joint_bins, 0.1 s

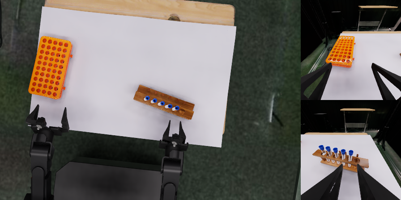R joints 2 5 -1 -113 -5 -1 43, 440 -221 129, 93 1 -38, 2 -100 0, 35. L joints -2 -6 2 112 6 0 -43, 440 242 125, 92 2 -39, 2 -100 -1, 99. Camera 469 -128 1507, 4 1 -100, 12 -99 0

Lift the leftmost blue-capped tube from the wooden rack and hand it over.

128 128 128 128 128 128 128 71 128 128 128 128 128 128 128 253
